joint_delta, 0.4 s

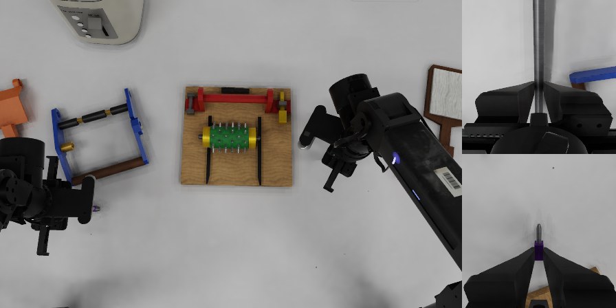R joints 17 107 81 -63 1 -43, 332 -210 36, 0 -1 -100, -86 50 -1, 10. L joints 5 81 50 -57 -2 96, 224 327 34, 2 4 -100, 100 -1 2, 12. Camera 160 5 759, 24 0 -97, 2 -100 0

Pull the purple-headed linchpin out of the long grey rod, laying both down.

R501504487518495500490 L498505488503502501488
